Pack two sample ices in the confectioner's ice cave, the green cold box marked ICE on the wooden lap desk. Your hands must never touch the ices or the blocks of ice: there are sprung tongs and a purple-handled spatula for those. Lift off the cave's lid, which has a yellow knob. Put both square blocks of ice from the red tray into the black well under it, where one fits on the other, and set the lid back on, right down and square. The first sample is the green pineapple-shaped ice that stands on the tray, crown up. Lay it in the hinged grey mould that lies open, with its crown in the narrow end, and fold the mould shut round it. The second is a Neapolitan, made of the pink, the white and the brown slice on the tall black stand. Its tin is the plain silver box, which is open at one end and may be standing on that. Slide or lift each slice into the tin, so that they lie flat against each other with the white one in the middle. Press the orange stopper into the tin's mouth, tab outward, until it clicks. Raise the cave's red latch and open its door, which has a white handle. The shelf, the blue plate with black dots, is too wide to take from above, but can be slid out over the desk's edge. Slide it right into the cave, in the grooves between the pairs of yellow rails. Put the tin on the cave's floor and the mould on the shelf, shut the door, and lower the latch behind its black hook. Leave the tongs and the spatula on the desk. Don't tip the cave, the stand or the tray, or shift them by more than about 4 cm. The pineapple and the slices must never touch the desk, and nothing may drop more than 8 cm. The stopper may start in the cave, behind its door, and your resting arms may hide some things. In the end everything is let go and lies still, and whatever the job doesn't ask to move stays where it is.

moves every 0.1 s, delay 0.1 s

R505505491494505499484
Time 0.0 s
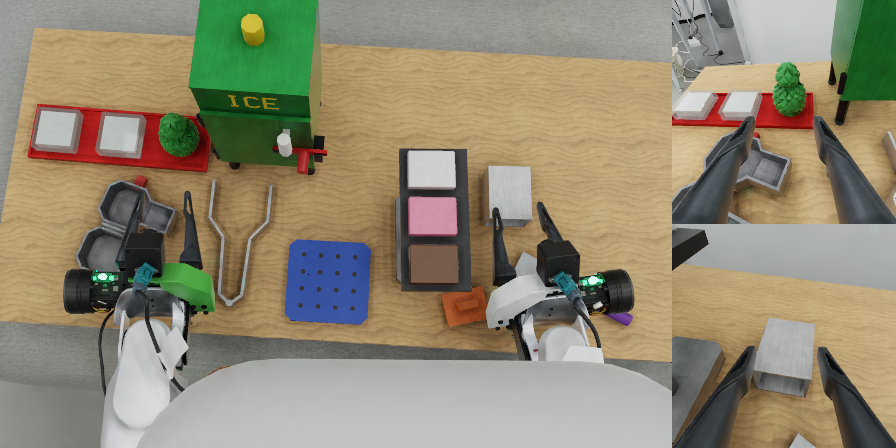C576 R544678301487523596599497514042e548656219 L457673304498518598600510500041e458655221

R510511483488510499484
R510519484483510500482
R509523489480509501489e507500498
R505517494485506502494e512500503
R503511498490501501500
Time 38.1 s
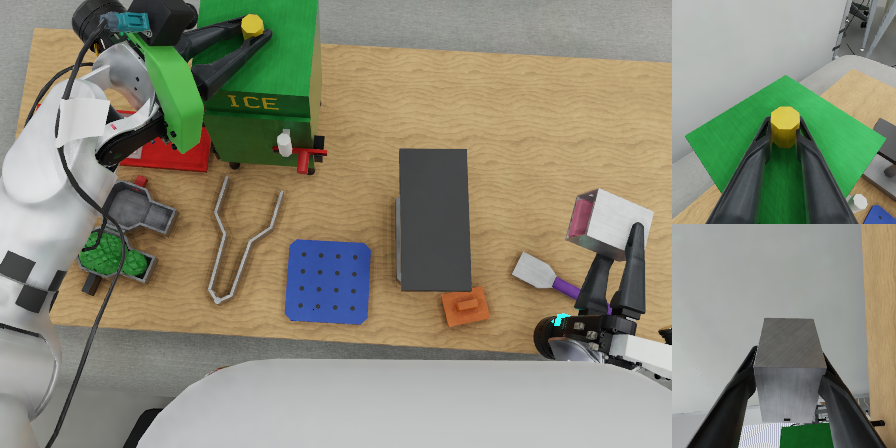C576 R563660291527498596476597509034e568650211 L484633327574526562565500424016e438626260

L500499500500500500485
L500499500500500500485
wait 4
L501491499
L502482498
L514485489504503503490
L525494480506506505490
L538504468508511509490
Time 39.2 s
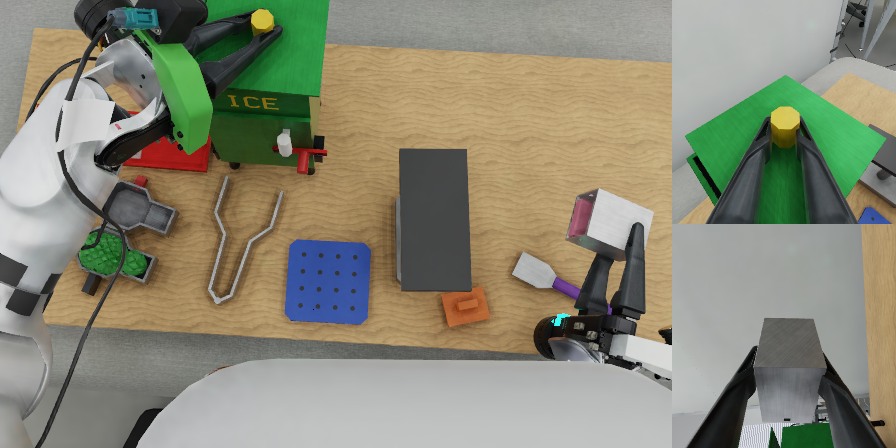C576 R563660291527498596476597509034e568650211 L488628324575526561562504422016e438625260

L548507460510515512490
L550517460507514507490
L547525464503512501490
L543538470495508496490
L540546475489505492490
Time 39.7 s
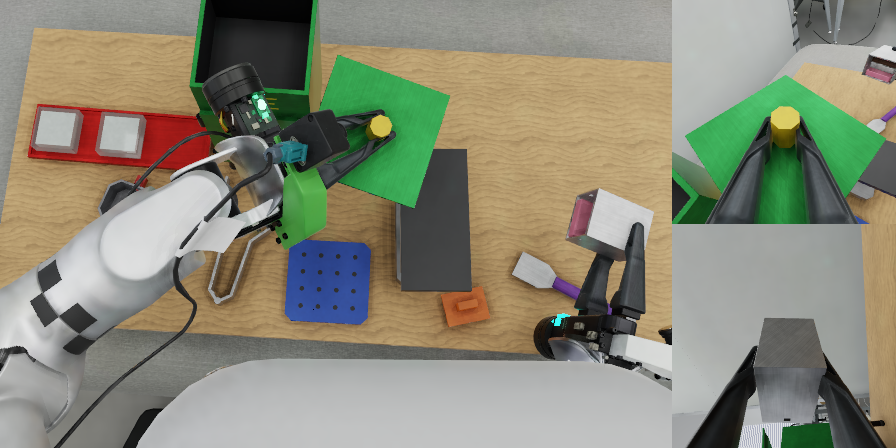C576 R563660291527498596476597509034e568650211 L511636305584527547543519412016e442632258

L530546481489502492490
L523541486491499494490e523523487
L514532492494499496490e517517489
L508524495496499497490
L503518498
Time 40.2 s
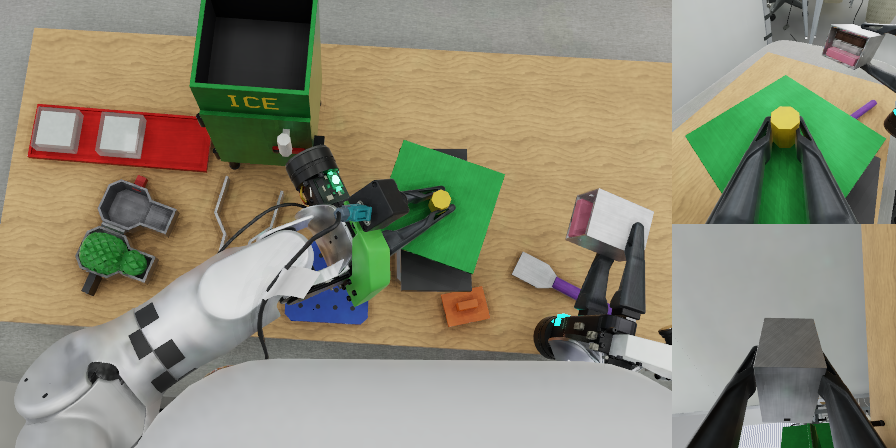C576 R563660291527498596476597509034e568650211 L523656297587525542543501410016e452642254

L501516498
L500509499499500500515
L501504499499500500515
L501501499500500500512
hold
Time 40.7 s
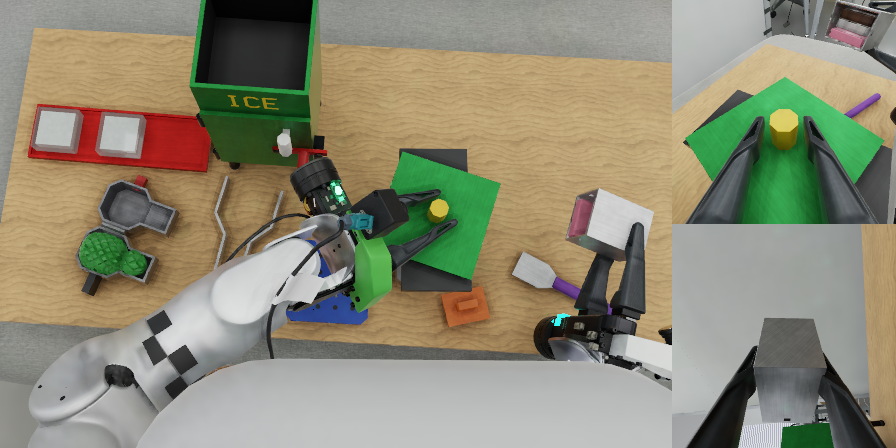C576 R563660291527498596476597509034e568650211 L524661297587525542543500410029e453644252

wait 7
L491494496
L482488491
L472492494496494495500
L467497496493489491500
L456507497493483492506
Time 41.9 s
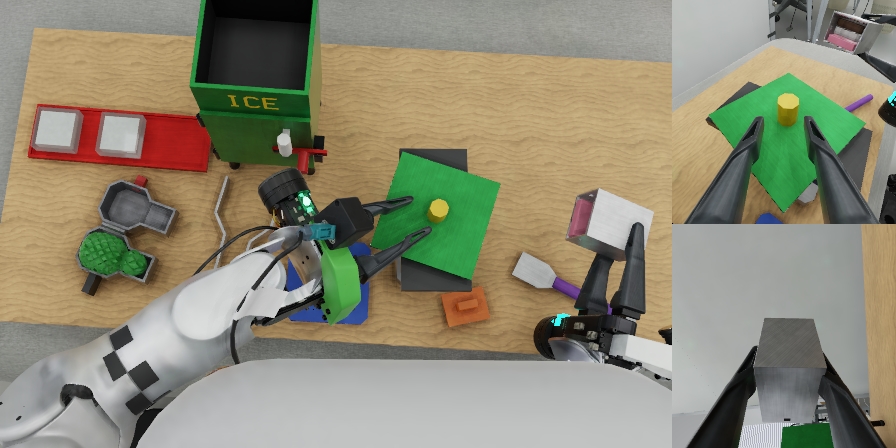C576 R563660291527498596476597509034e568650211 L515658294586522546548494412029e446644248

L447515499493477494506
L446526498494475501507
L447533498495474507505
L452535497495474510505
L456536496494475512500
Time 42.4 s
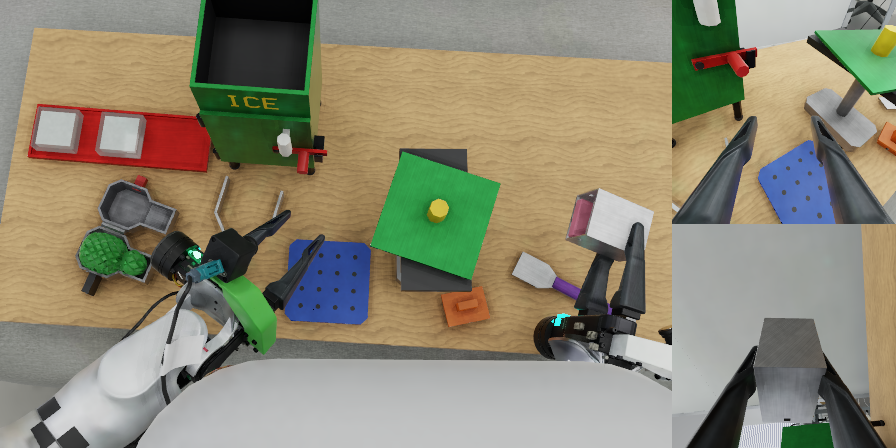C576 R563660291527498596476597509034e568650211 L489669294559527576580488442039e435645234

L464530496495479510500
L470524496496483509500e505506486
L480517497497488506500
L486512498497491503500
L493505500499496502500
